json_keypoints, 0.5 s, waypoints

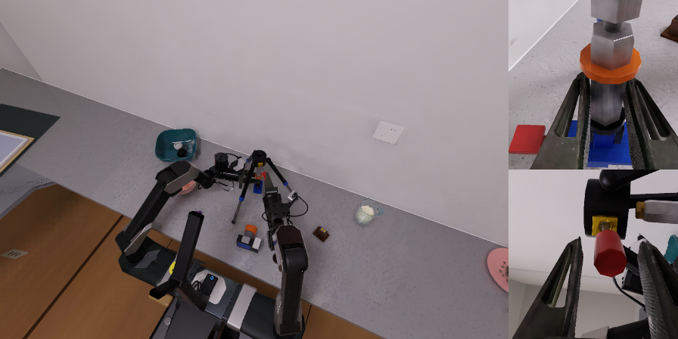R 399 -82 275, 84 54 11, 8 8 -99, 34. L 469 -13 141, 30 -95 -10, -95 -30 1, 20. Camera -161 -277 1152, 54 24 -81, 41 -91 0
{"right": {"points": [298.7, -146.9, 262.4, 396.9, -84.5, 302.5, 401.0, -80.0, 248.3]}, "left": {"points": [432.4, 100.6, 152.9, 449.5, -19.3, 141.3, 487.6, -7.2, 141.1]}}

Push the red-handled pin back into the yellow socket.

{"right": {"points": [301.4, -146.7, 261.8, 399.4, -84.0, 301.9, 403.4, -79.4, 247.8]}, "left": {"points": [432.2, 102.4, 158.4, 459.1, -14.5, 147.3, 478.1, -8.4, 147.5]}}
